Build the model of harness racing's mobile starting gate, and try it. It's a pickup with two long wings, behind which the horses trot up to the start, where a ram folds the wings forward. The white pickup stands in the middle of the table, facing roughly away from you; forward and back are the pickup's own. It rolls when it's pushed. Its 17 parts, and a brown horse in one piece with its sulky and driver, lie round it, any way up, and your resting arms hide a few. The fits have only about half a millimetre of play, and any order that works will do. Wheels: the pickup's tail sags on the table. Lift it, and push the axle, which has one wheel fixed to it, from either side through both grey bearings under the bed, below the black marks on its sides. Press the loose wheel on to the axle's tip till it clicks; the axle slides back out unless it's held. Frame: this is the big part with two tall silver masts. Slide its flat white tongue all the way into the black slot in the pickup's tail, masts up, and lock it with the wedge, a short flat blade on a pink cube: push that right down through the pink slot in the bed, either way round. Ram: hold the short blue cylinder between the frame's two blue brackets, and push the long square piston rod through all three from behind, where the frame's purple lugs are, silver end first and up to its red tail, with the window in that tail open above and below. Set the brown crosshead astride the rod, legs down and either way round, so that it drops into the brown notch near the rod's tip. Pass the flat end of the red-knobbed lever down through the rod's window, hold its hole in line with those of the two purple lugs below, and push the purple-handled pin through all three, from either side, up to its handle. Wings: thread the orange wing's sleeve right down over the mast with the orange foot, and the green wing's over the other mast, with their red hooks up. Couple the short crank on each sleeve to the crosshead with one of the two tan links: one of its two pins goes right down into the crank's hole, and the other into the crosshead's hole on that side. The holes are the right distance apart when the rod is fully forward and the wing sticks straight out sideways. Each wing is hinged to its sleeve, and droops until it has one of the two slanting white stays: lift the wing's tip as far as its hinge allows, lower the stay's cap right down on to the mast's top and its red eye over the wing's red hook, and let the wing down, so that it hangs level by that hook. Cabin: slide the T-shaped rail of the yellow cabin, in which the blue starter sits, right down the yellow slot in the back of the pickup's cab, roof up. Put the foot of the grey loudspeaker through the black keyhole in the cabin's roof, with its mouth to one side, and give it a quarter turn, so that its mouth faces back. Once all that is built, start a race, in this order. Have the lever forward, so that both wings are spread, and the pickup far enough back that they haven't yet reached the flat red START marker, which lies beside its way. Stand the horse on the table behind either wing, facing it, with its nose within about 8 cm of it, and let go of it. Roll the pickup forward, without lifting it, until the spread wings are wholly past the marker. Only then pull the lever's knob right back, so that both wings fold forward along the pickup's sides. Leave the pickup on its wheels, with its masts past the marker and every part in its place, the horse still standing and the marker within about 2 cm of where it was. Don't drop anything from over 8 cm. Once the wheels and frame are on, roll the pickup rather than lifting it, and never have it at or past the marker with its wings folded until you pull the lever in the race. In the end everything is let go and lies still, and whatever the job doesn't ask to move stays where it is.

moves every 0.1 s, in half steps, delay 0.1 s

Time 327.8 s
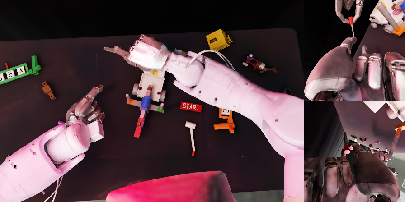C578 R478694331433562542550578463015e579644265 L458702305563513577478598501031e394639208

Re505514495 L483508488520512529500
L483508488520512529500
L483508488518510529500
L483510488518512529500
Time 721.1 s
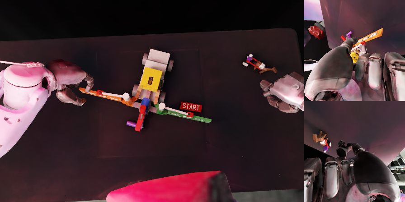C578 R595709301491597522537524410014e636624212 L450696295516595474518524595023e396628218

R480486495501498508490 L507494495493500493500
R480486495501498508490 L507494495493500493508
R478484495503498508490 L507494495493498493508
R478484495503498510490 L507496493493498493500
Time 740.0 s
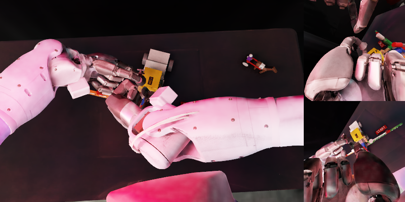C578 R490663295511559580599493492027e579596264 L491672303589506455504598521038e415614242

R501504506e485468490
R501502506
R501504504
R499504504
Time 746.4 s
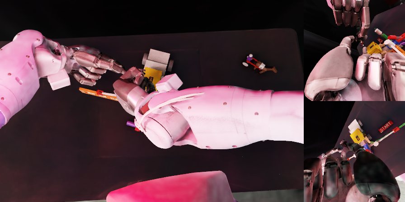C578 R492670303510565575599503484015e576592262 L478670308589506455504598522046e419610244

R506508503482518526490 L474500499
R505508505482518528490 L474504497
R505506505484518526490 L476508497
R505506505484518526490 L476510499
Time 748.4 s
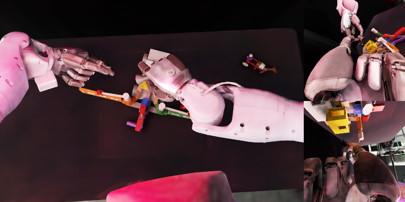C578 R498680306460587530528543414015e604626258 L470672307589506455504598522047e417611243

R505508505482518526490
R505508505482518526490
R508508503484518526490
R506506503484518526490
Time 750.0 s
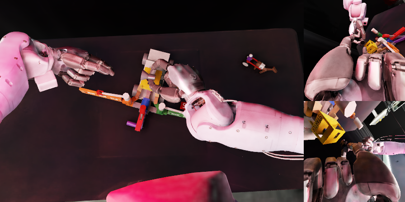C578 R501687308427563525476511404015e608639253 L470672307589506455504598522047e417611243

R500508500
R500506500498500502490
R500506500e497492506
R502508502e495490507
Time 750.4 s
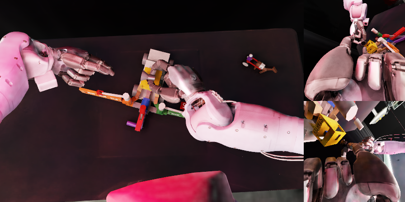C578 R501689307426563525475509404015e608640253 L470672307589506455504598522047e417611243

R500506502500502502490
R500506500
R500506500
hold
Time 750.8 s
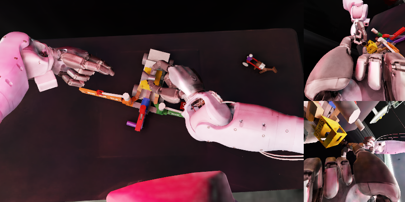C578 R501690308426562525474509404015e607639254 L470672307589506455504598522047e417611243

hold
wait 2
R500504500
R502506500
R502508500500502500490
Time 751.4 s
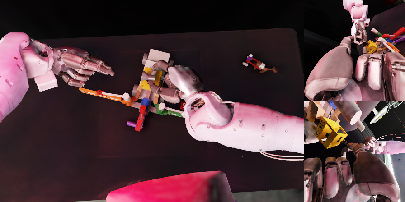C578 R501691308426562525474509404015e607640254 L470672307589506455504598522047e417611243

R502506500
R500506500
R500504500
R500504500
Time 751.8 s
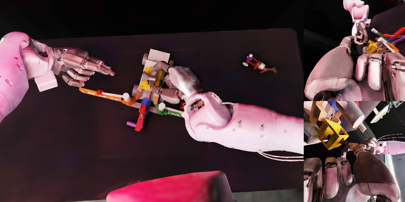C578 R501692308426562526473508404015e607640254 L470672307589506455504598522047e417611243

R500504500
R500504500
R500504500
R500504500e495492505
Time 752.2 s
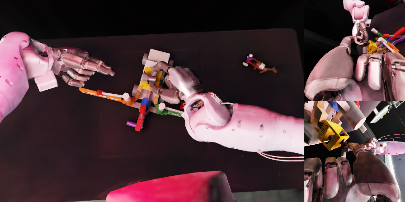C578 R501693308426562526473508404015e607640254 L470672307589506455504598522047e417611243

R498504500e495492505
R498504502
R500506500
R500506500
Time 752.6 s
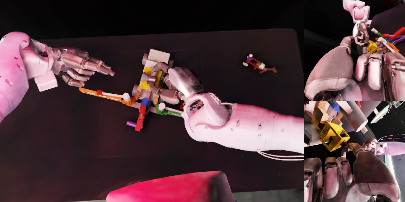C578 R501694308426562526473509404015e606640254 L470672307589506455504598522047e417611243

hold
R500502500
R500502500
R500504500
hold
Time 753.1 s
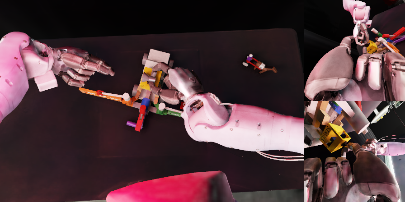C578 R501695308426562526473509404015e606640254 L470672307589506455504598522047e417611243

R500504500
hold
R500500500
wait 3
R500500500500500500514
hold
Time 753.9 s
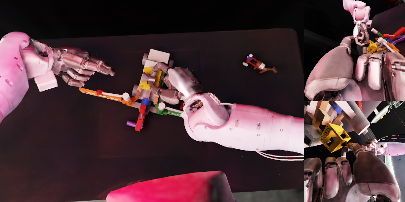C578 R501695308426562526473509404015e606640254 L470672307589506455504598522047e417611243

R500500500500486500500
R500500502500474500492
R501498504502472500491
R502498502502472500500
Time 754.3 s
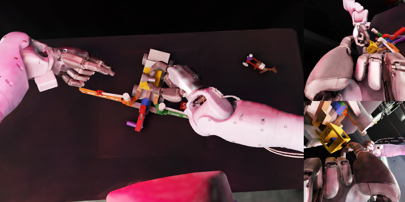C578 R501695308423562516486509401019e607640254 L470672307589506455504598522047e417611243

R501498504501472494500
R499498504500474488500
R498498502502476484500
R500498502503478480500
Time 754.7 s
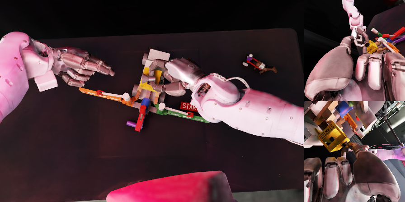C578 R501695309426567501507509401016e607637254 L470672307589506455504598522047e417611243

R500498502503478480500
R498498502504478482500
R498498502506478483500
R500498502507476481500
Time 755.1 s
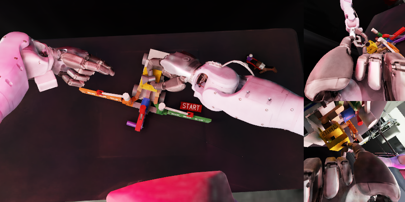C578 R501695310437577491525509403016e605633257 L470672307589506455504598522047e417611243

R500498502507476481500
R498498502506478483500
R498500502508478483500
R498500502508476483500
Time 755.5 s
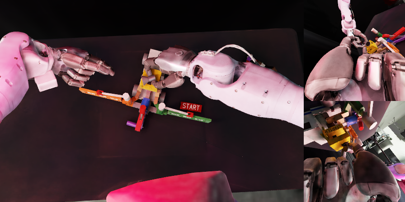C578 R501694310450586485542508410016e601628260 L470672307589506455504598522047e417611243

R498500502508476483500
R498500502510478483500
R498500500512478483500
R498500500512476483500
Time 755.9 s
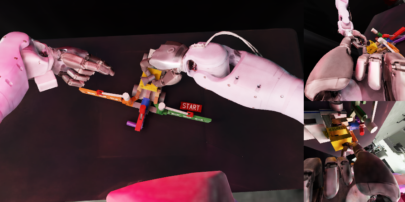C578 R501694311465592484558508419016e596624263 L470672307589506455504598522047e417611243

R498500502512476483500
R498500502512476485500
R498500500512478485500
R498500500514478486500
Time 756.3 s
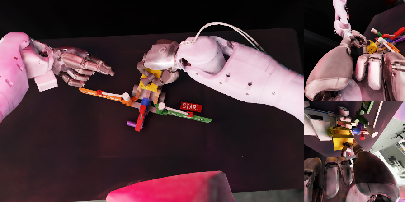C578 R500694311478597487572507431016e591620265 L470672307589506455504598522047e417611243

R498500500514476488500
R498500500514476488500
R498500500516476488500
R498498500518476488500
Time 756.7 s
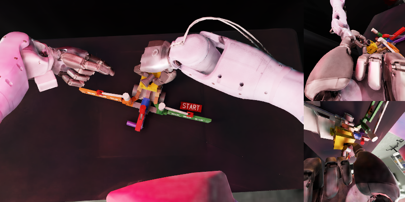C578 R500693312490599495583506445016e586617266 L470672307589506455504598522047e417611243

R498498500517476490500
R498500500515476490500
R498500500517478490500
R498500502517478492500
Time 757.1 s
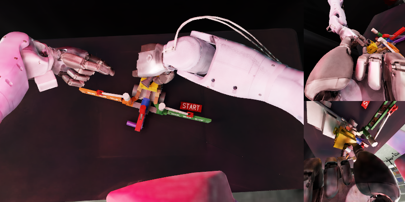C578 R500693312498600507592505461016e583613267 L470672307589506455504598522047e417611243

R498500500517476494500
R498500500519476494500
R498500500511486495500e488482500
Re492488501
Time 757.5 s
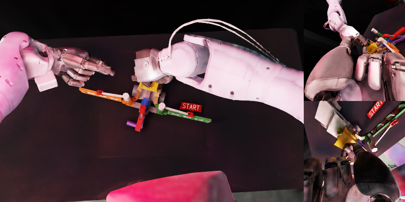C578 R499693312501598519597504477016e581611267 L470672307589506455504598522047e417611243

hold
hold
hold
R500500500500500500512
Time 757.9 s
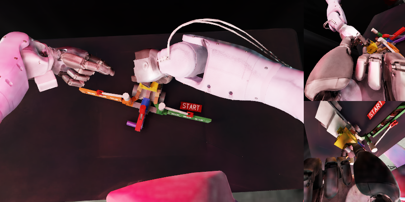C578 R499693312501598519597503477016e580610267 L470672307589506455504598522047e417611243

R500500500500500500512
R500500500500500500506
hold
hold
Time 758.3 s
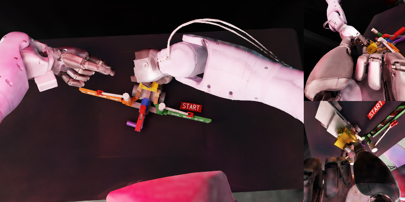C578 R499693312501598519597503478026e580610267 L470672307589506455504598522047e417611243

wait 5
R502500498
hold
R502498500500500500485
R502498500500500500485
R502500498500500500494
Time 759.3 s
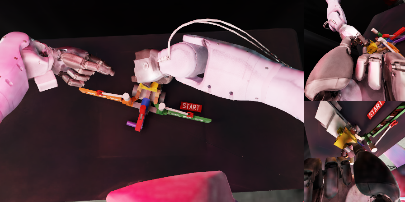C578 R499693312501598519597504478017e581609267 L470672307589506455504598522047e417611243

hold
hold
hold
R500500500500494500500
R500500500500488500500
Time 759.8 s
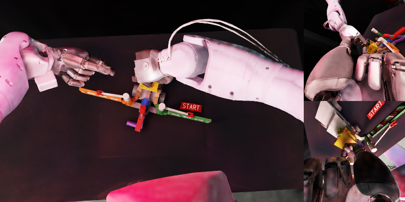C578 R499693312501598519598504478015e581609267 L470672307589506455504598522047e417611243

R498500500500486500500
R498502500500486500500
R498502500500488500500
R500500500500490500500e484488500
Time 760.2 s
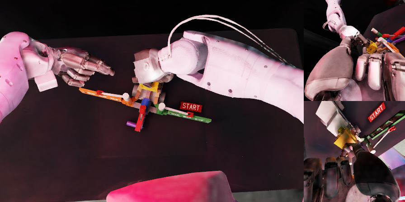C578 R499693312499598519599504488015e580609267 L470672307589506455504598522047e417611243

Re488486500
hold
hold
hold
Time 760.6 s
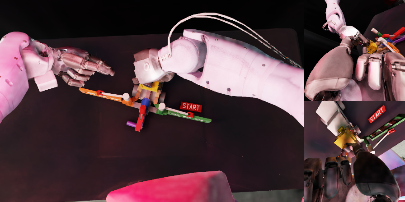C578 R499693312498598519600504491015e578608267 L470672307589506455504598522047e417611243

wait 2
R500500500500494500500
R498500500498488498500
R498500500498488498500
R500502500500490500500
hold
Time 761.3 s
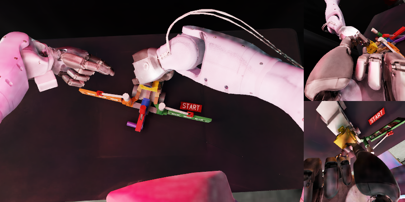C578 R499693312497598518600503499015e576608268 L470672307589506455504598522047e417611243

Re490488499
Re490488499
hold
hold
